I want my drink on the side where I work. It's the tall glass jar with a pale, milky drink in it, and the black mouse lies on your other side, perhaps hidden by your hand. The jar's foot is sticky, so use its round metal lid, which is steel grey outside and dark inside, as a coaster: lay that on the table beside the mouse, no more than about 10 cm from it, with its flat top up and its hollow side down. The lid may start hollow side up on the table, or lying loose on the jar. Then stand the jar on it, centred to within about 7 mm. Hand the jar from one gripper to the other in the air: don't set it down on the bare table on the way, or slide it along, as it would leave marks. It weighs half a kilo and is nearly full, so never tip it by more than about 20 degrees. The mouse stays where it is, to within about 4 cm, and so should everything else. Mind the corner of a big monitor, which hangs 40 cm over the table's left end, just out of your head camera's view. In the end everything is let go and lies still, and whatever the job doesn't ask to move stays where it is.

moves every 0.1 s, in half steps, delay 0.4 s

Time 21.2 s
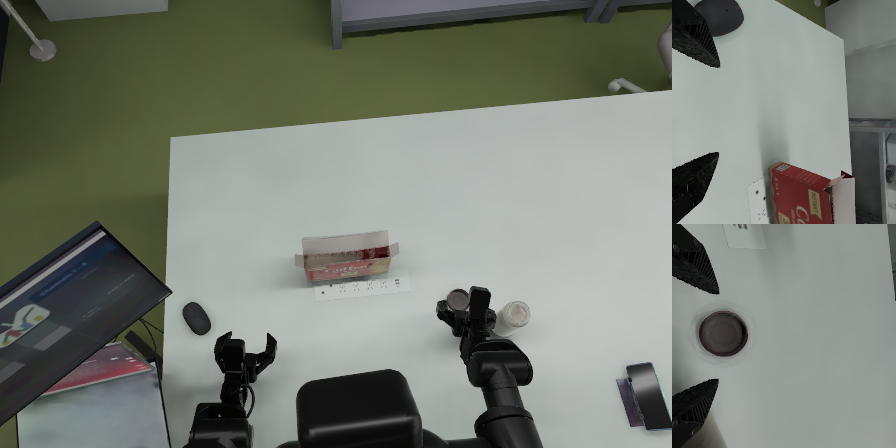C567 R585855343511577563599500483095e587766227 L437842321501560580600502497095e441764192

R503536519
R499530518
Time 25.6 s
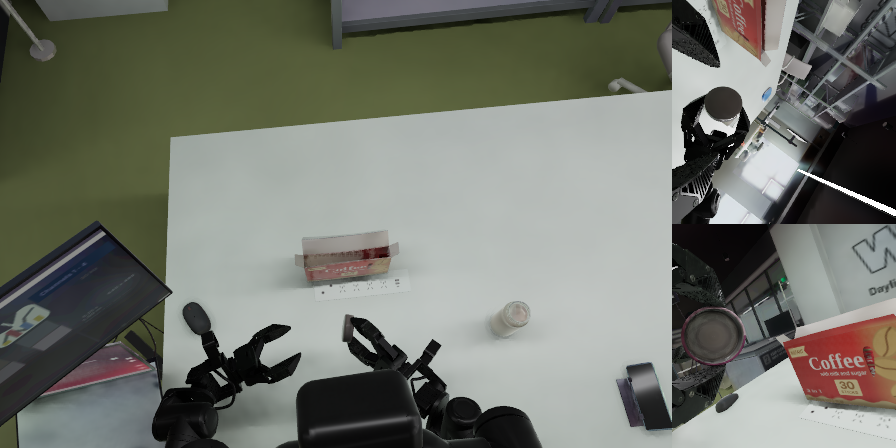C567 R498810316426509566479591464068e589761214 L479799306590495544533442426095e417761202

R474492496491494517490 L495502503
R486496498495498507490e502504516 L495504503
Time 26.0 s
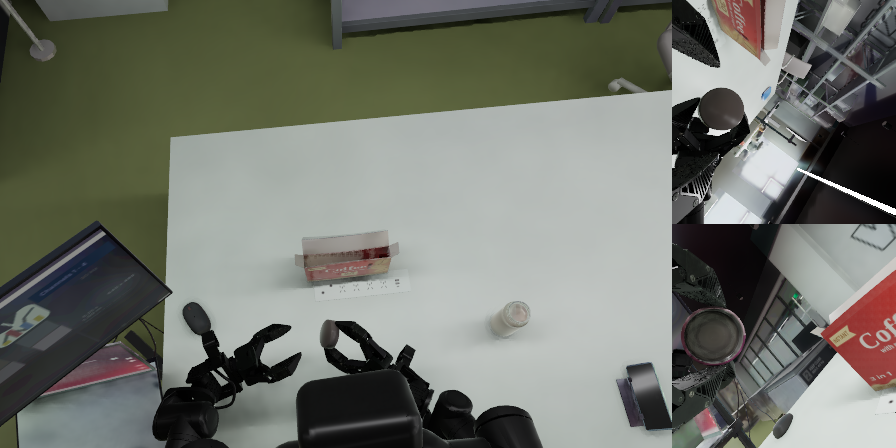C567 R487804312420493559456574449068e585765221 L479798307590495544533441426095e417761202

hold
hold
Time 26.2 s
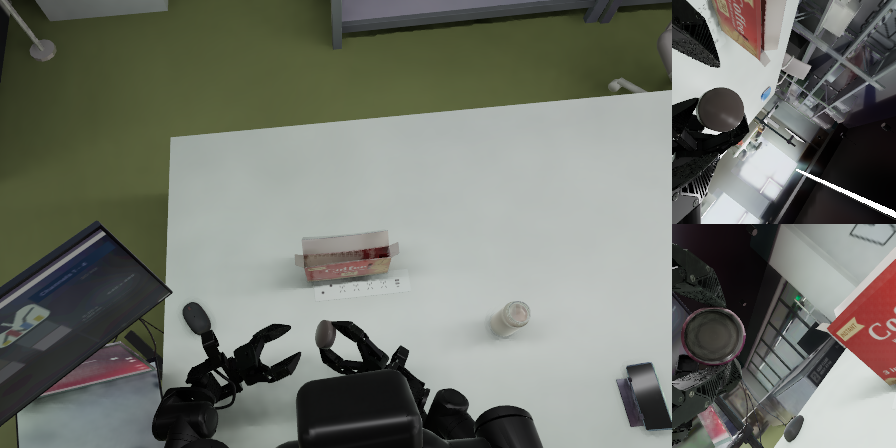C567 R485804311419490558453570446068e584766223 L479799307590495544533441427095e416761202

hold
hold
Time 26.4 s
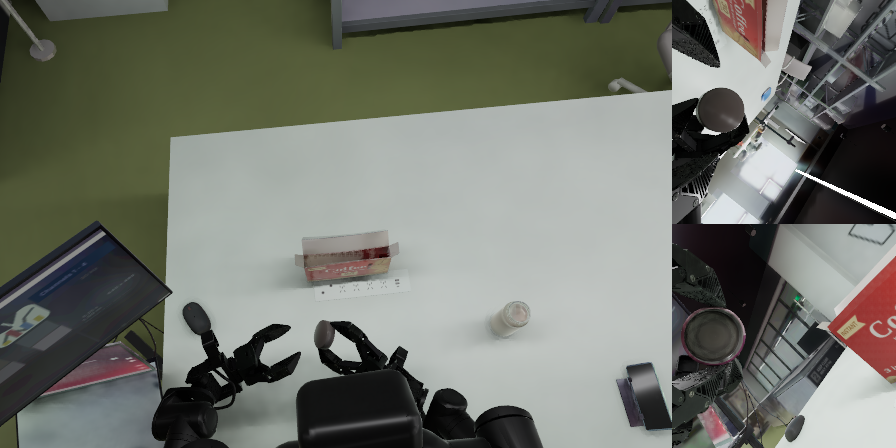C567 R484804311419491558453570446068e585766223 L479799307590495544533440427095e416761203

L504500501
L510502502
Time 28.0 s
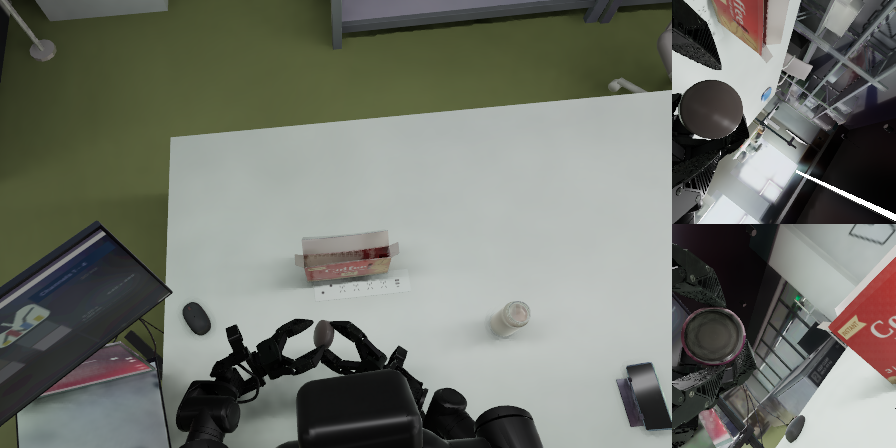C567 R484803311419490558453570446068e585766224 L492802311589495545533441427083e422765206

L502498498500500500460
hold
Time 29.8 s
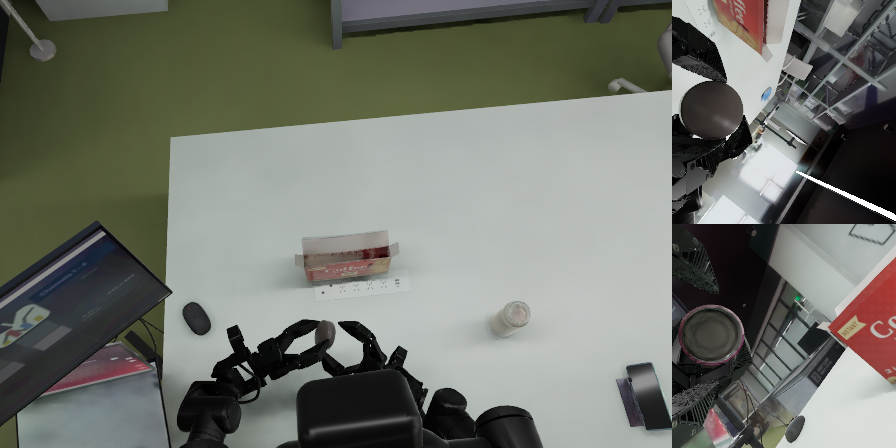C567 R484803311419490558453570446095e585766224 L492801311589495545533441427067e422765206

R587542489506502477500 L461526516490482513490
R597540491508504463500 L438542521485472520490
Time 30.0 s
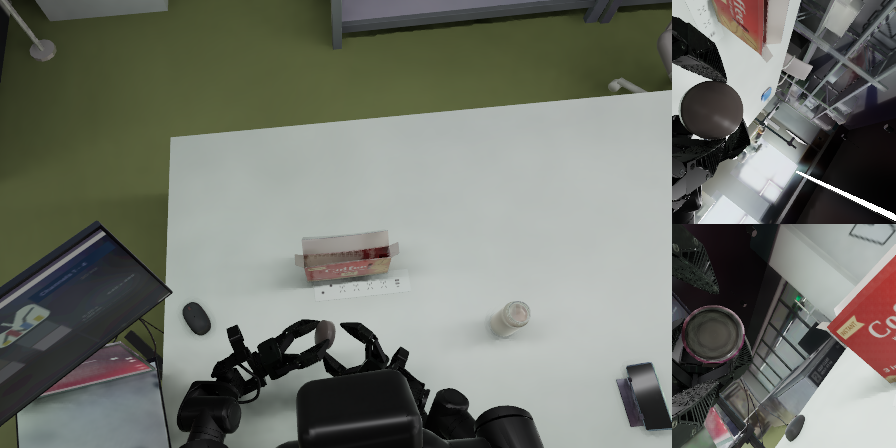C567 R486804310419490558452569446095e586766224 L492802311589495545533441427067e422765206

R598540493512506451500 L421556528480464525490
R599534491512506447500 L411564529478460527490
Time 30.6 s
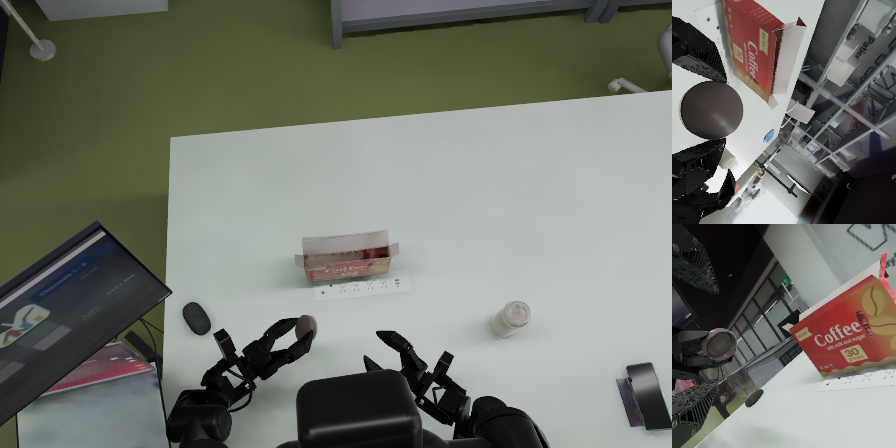C567 R512816308421511561475585453095e601756217 L477813318575517564559440446067e422762199

R593534488512506445500 L410562535478456527490
R595534490510506445500 L409558539479458529490
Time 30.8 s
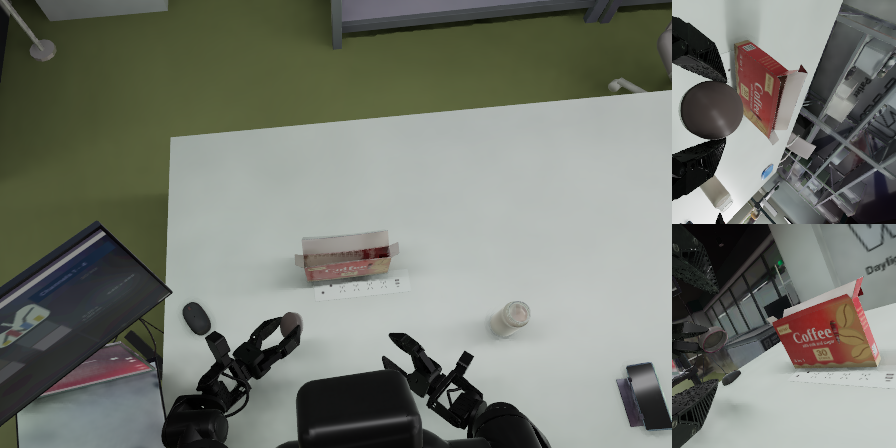C567 R522820308427524564493591458095e606751213 L467820321561530574574444462067e423761197

R594532492512508445500 L409558541479458529490
R594534492512508445500e481488463 L409560541480456527490e518526555
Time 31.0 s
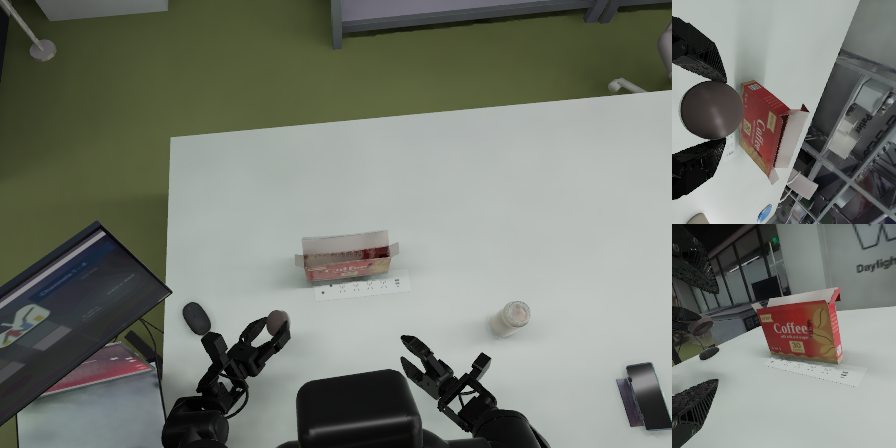C567 R532824308435535567511592463095e608746208 L456828324544542579584450480067e426762196

R592536492510508447500 L411560541480456527490e512526569
R596534494512508447500 L417560538480460527490
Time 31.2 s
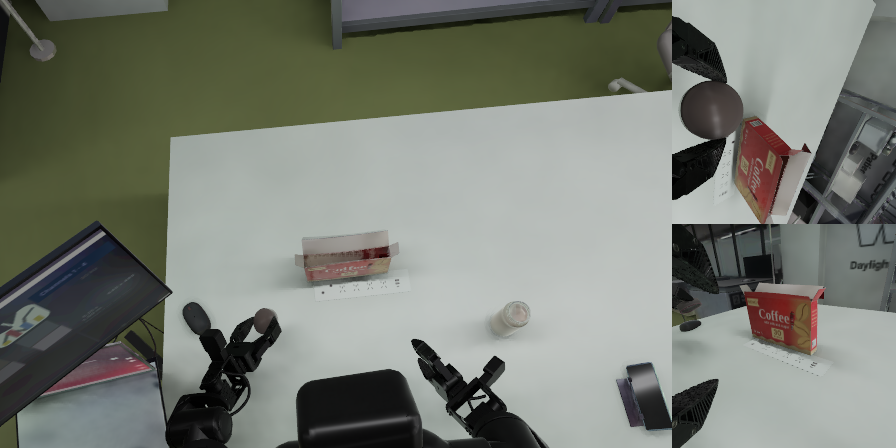C567 R542828307445545571530589467095e609742204 L446835328525553581591459498067e430764197

R596536494512508445500 L423558541482462526490
R594540492510510445500 L440554533485470518490e511516587
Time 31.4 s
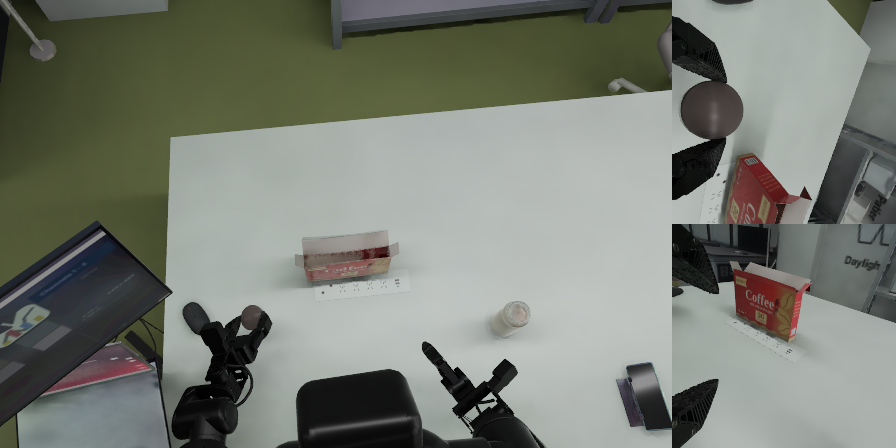C567 R552832307457551574548583470095e609740201 L436841331506562579594470517067e433767202

R592540492512510447500 L455546528490476515490e494506576
R592538496512508447500 L473540516493488509490
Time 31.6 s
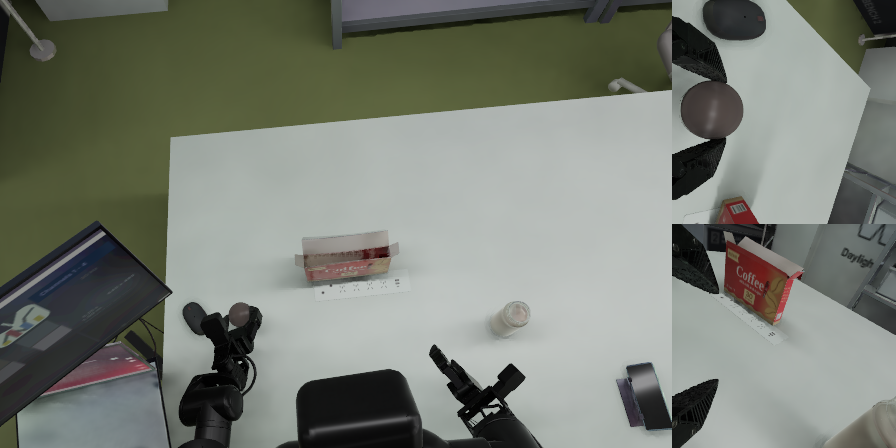C567 R562835307470555578563573473095e607740198 L425848335486567573592483534067e434769209

R592540496510508445500 L495536509
R591538502512508447500e444552520 L501530504
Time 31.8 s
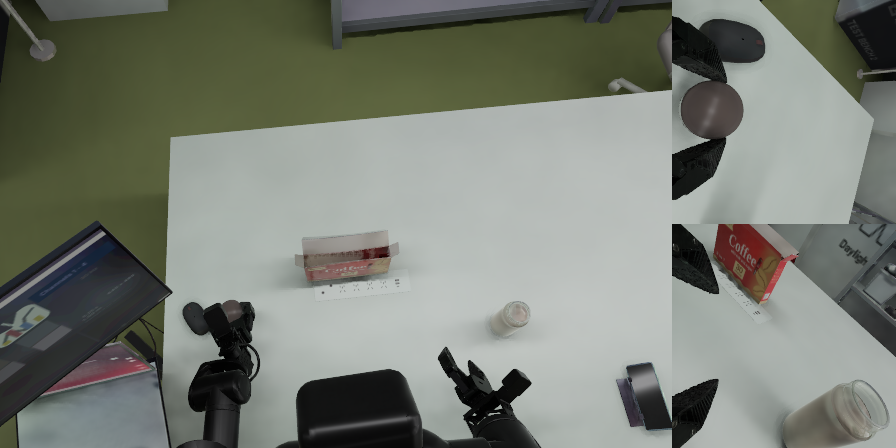C567 R573838306484556581577559474095e604741196 L417854338471570565588493547067e438772218

R588540503512508449500e444560536 L502528500e483498520
R578536516510510461500 L504520501e475496516
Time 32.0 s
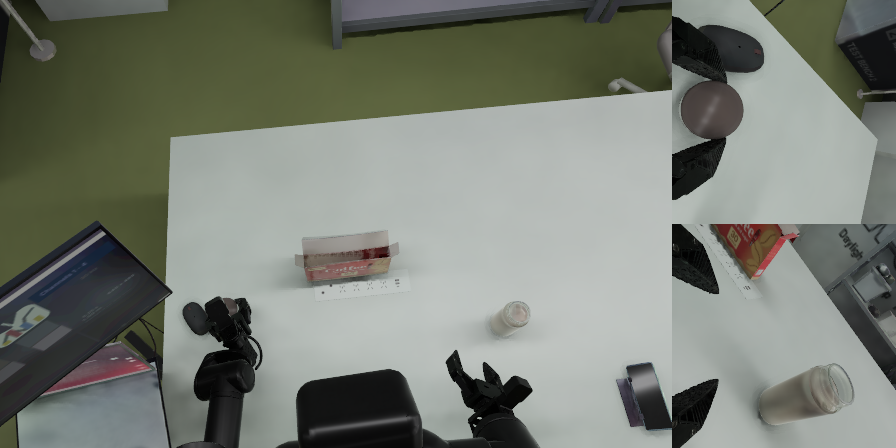C567 R583842306498554584587543475095e600744196 L413859340462571560584499554067e437772224

R562534530509506471500 L498512500
R539522534505504483500 L500506502
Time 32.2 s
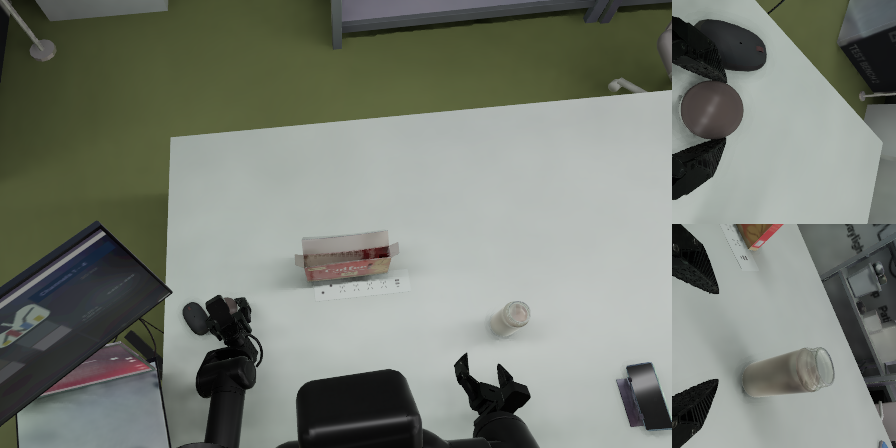C567 R593845305510549587593525475095e595748197 L412862340462571559584499554067e437772227

R522516530501504494500 L500502500
R507504519e507508523 L502502498500500502519
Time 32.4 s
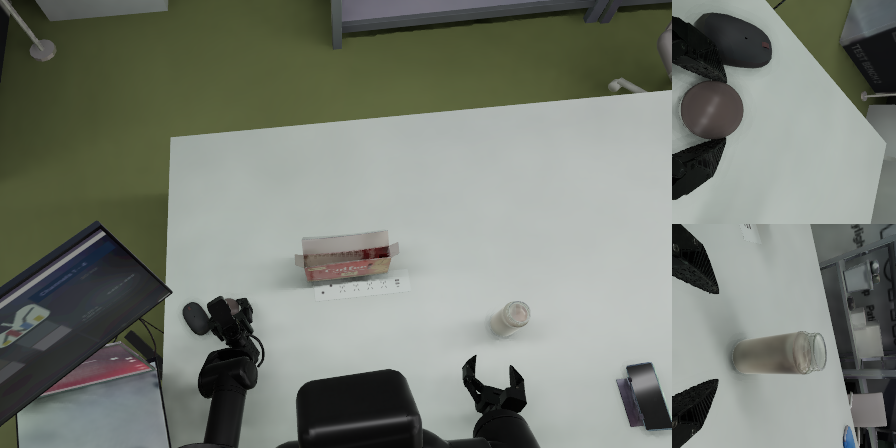C567 R601849305520543588596510473095e590754201 L413865340462571559584499555067e436772229

R503502507e508502513 L502502498500500502519e485498504
L502502498500500500516e485496504
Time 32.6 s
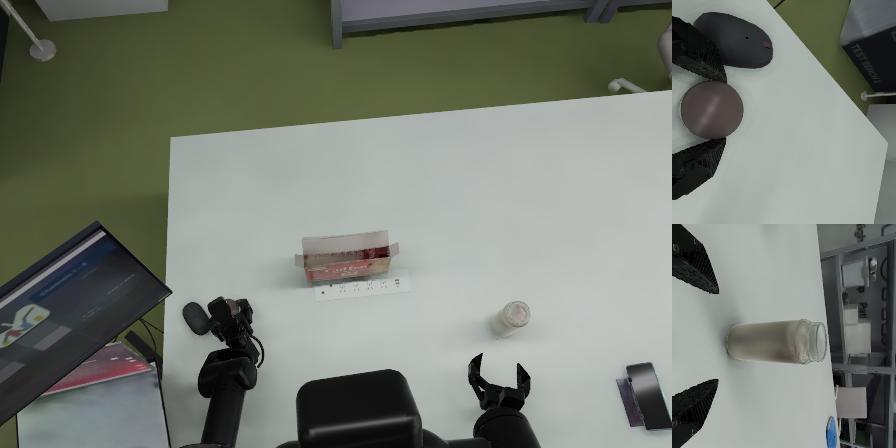C567 R607852308525539589596501472095e587758206 L412866341462571559584499554067e435772230

L498500502500502502508
hold
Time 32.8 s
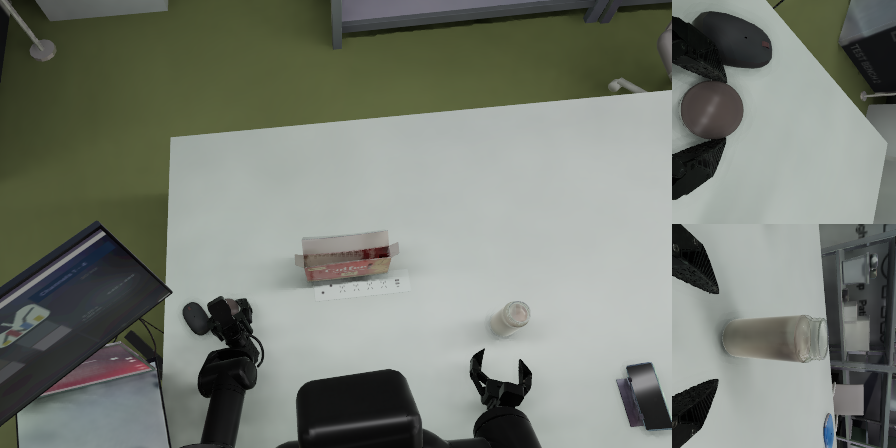C567 R609853310527538588596500471095e587760209 L412866341462571559584500554068e434772230

hold
hold
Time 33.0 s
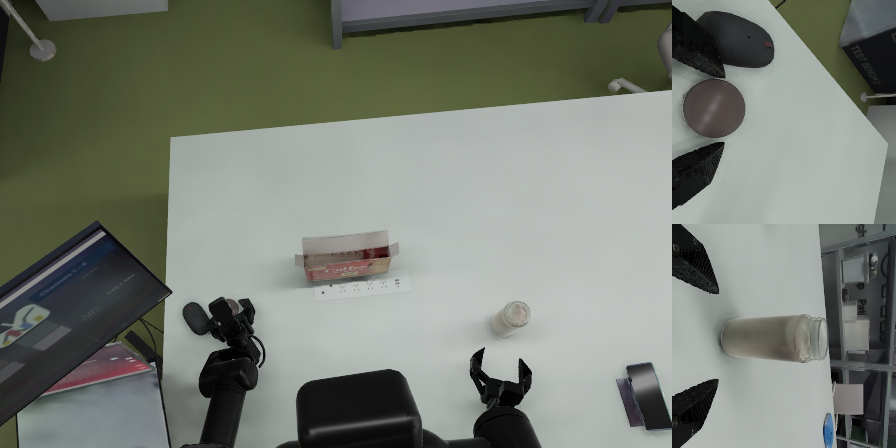C567 R609853311527538588596500471095e587760210 L413866340462571559584500555080e434772230

hold
hold
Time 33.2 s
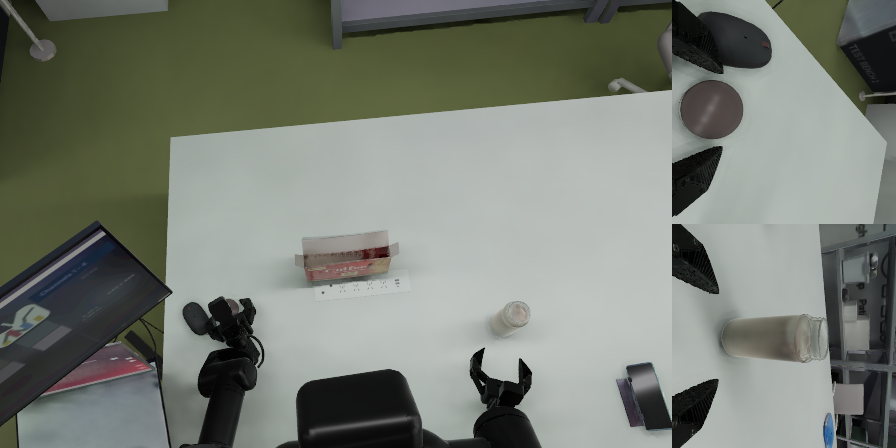C567 R609853310527538588596500471095e587760210 L412866341462571560584500554085e433771230

hold
hold
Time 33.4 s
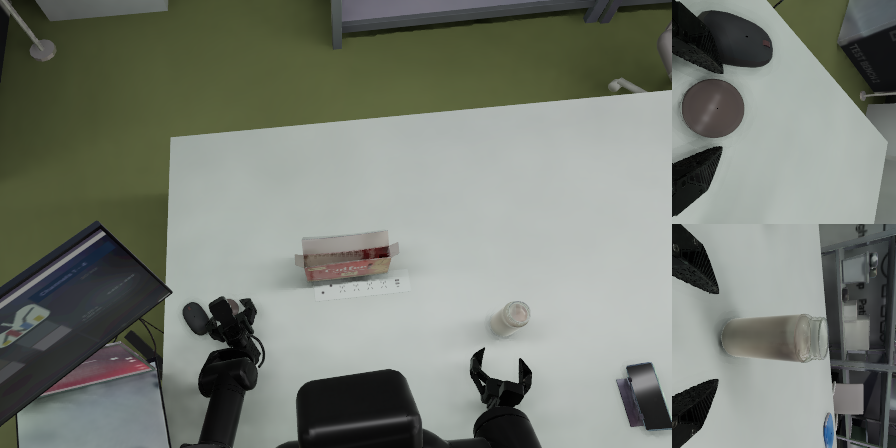C567 R609853311527538588596500471095e587760210 L413866341462571559584500554085e433772230

hold
hold
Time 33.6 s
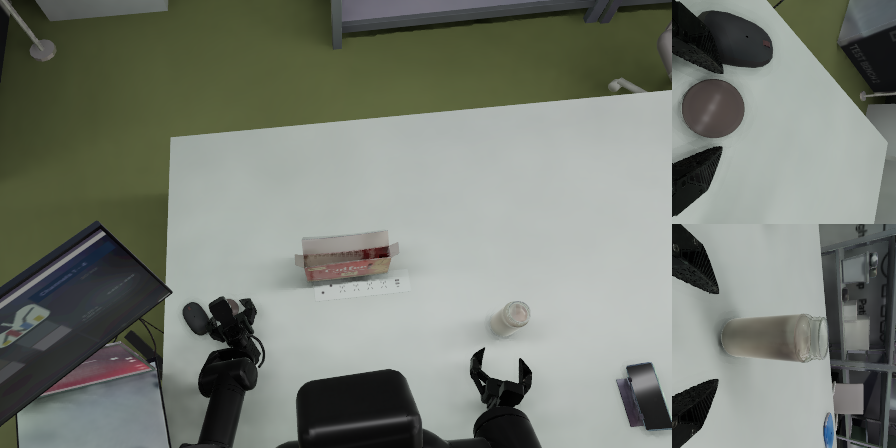C567 R609853311527538588596500470095e587760210 L413866341462571559584500554085e433771230

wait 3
R503500509
R505502517
R511506536
R516508551
R524506570
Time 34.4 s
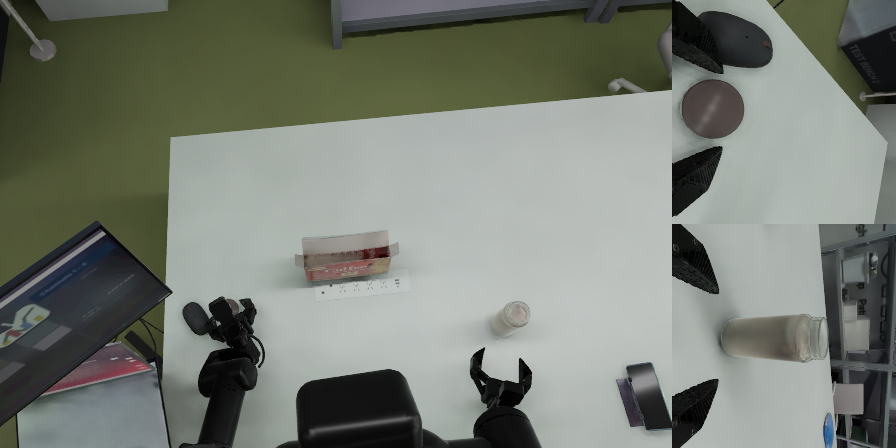C567 R609853311527538588596500471095e587760210 L412866341461571559584500554085e433771230

R526506579
R525504577
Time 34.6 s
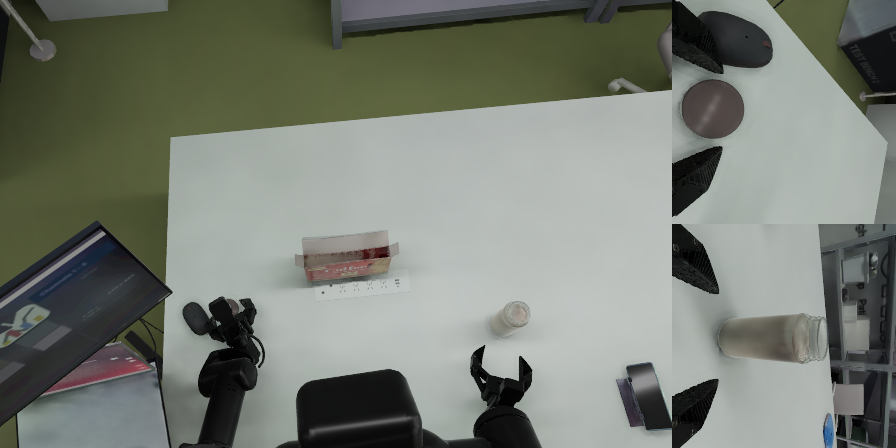C567 R609854313527538588596500471095e588761212 L412866341461571559584500554085e433771230

R522502568
R517502547
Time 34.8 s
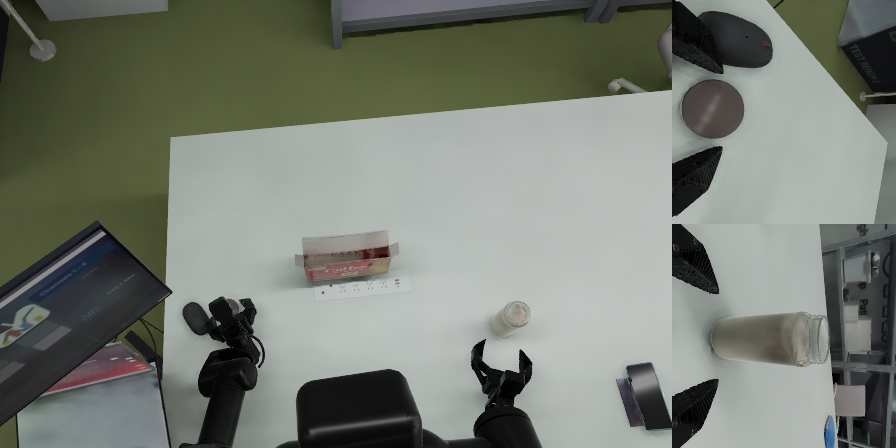C567 R611855318527538588596500471095e588762216 L412866341461571559584500554085e433771230

R513500532
R508502513500500500460e507500519
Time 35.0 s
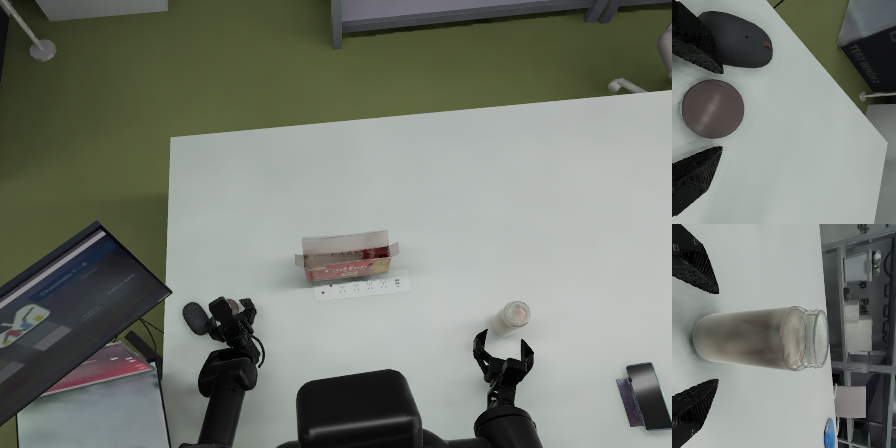C567 R613856326527538588596500471095e588764221 L412866341461571559584500554085e433771230

R503500505500500500460e506498511
R500500500500498498460
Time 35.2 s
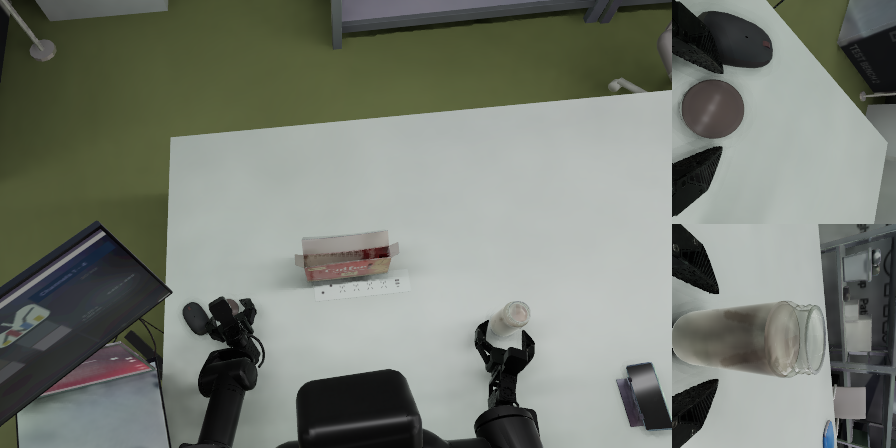C567 R615857331527538589596500471095e587766226 L412866341461571559584500554085e433771230

R500500500500500500460
R500500500500500500460
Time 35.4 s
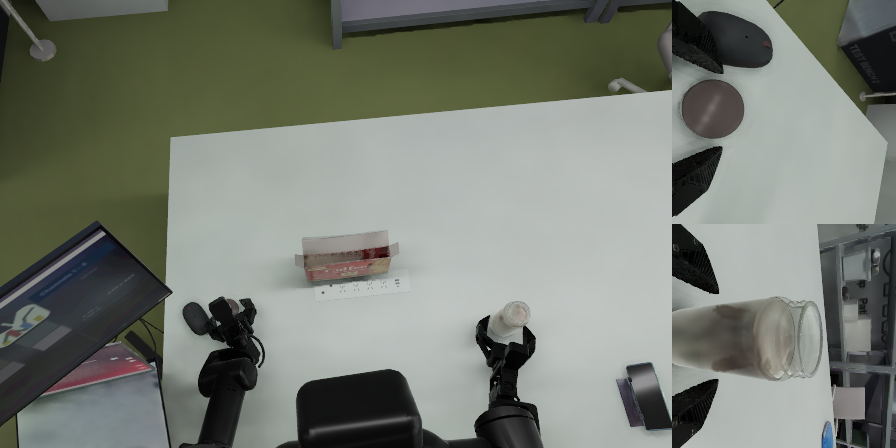C567 R616857334527538589596500471093e588766229 L412866341461571559584500554085e433771230

R498500502500500500460
R498500500500500500460
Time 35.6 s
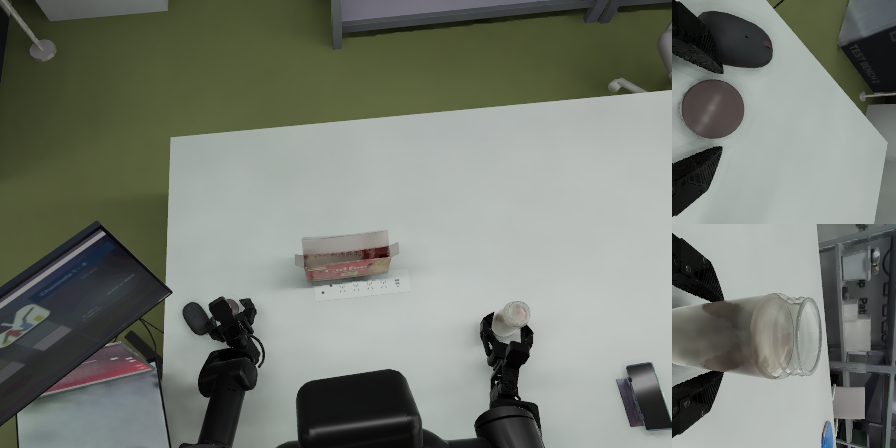C567 R617857334527538589596500471074e588766229 L412866341461571559584500554085e433771230

hold
hold
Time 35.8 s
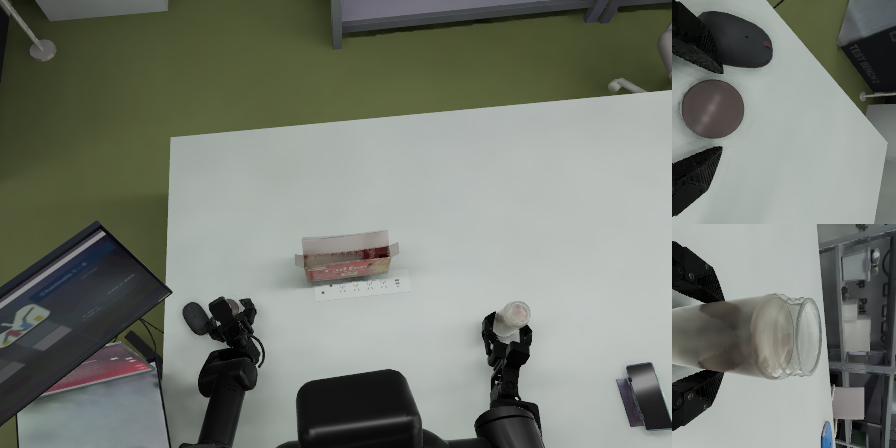C567 R617857334527538589596500471070e588766230 L412866341461571559584500554085e433771230

hold
hold
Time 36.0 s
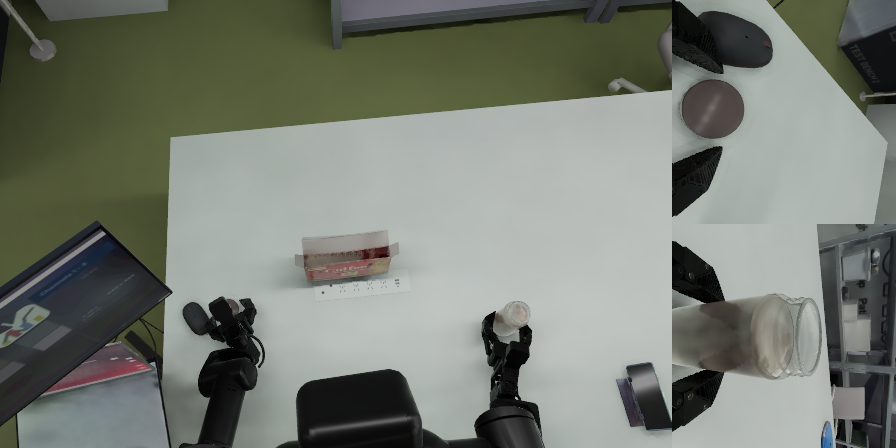C567 R617857334527538589596500471070e588766229 L412866341461571559584500554085e433771230

R500494500 L500492500
R500488500 L500486500
R500472500 L502472498
R502456502 L503460496
R483448504502494498490 L513448492502508500500e461488466
R467448501502490498490 L523442485504514499500e452484456
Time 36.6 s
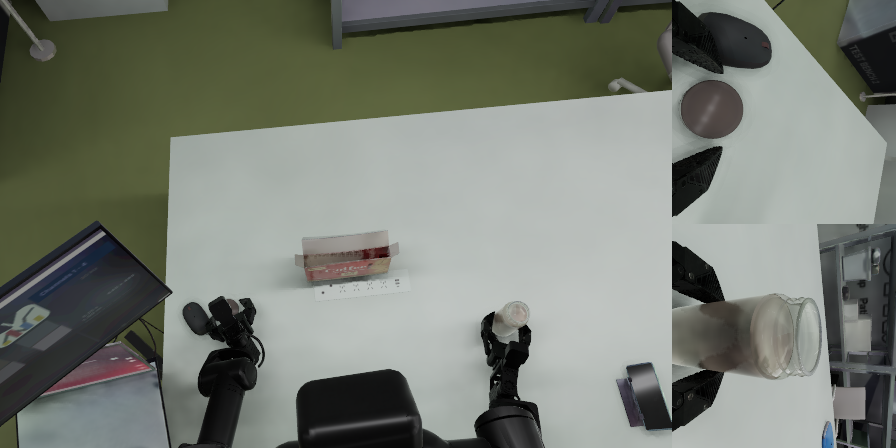C567 R616857334527538588596500471070e589765228 L412865341461571559584500554085e432771230

R438458498502482500490 L536448473504522501510
R418470495502478500490 L548454465504528501510
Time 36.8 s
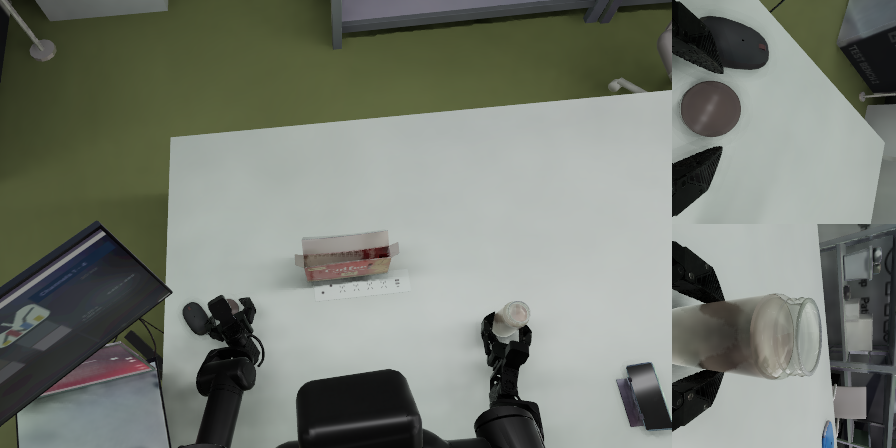C567 R616854334527539588596500471070e591764226 L413862340461571559584500554085e431771228

R396482492502472500490 L557462456504534501508
R384490494502470500490 L562464453504536501500
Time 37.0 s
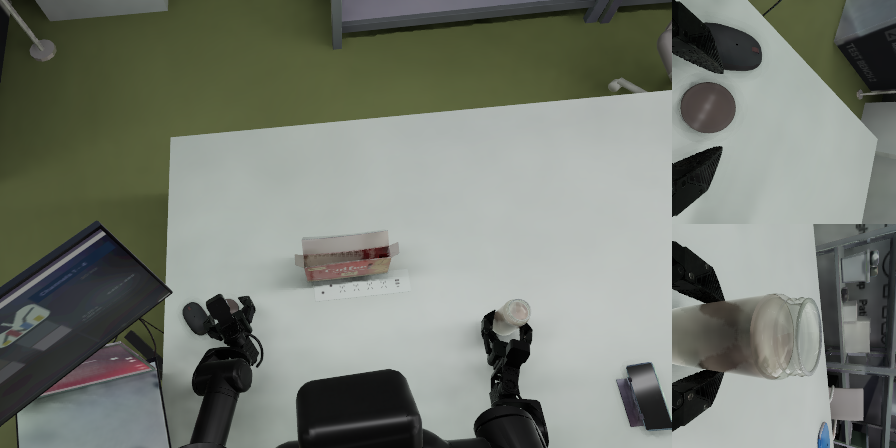C567 R613850334526538589596500472070e594761222 L414856340463570561585499552085e427770225

R377494495500468500490 L564466449504538501500
R375494495500468500490 L564466449504538501500
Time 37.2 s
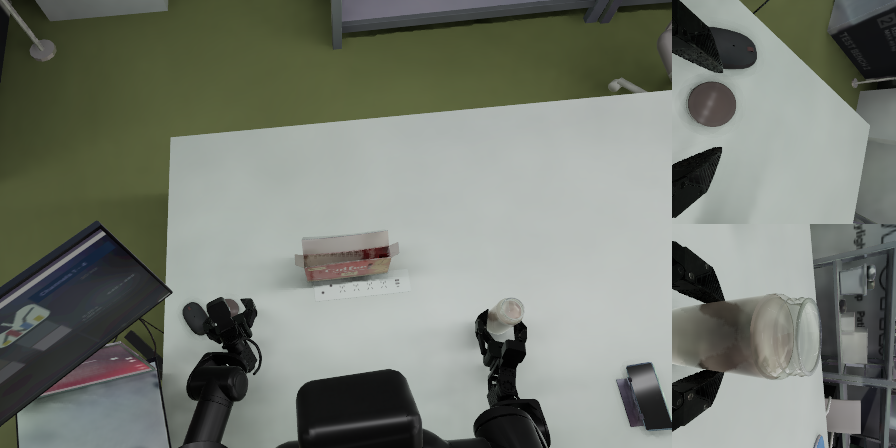C567 R606846334519538590598500479070e597759219 L417851338468569565589499545089e422768219

R377490495502468500490 L562466449506538501500
R377492497502468502490 L564466451506538499500
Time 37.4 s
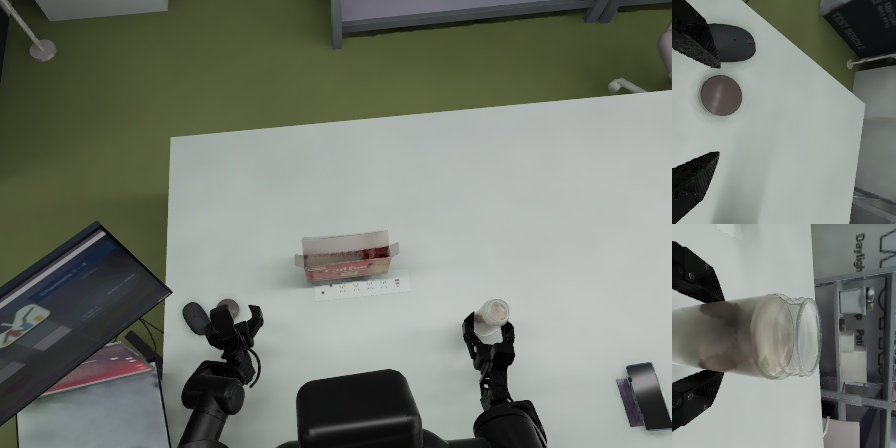C567 R595845332510538592599500489070e597758217 L423846334477567570594498533095e418765213

R376490501504468503490 L562466449504538501500
R374488501504468501490e484512510 L562464451506538501500
